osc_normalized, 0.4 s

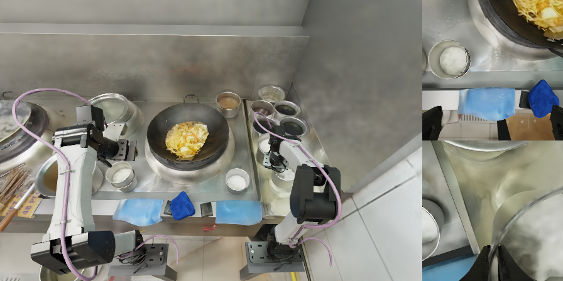R 328 -312 170, 18 -18 -97, -30 -95 12, 6. L 276 299 366, 46 -2 -89, -3 -100 1, 90. Camera -128 -9 917, 64 -2 -77, -2 -100 1

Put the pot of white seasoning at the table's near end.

[0.054, -0.357, -0.047, 0.004, 0.025, 0.007, 1.00, 0.000, 0.000, 0.000, 0.000, 0.000, 0.000, -1.00]
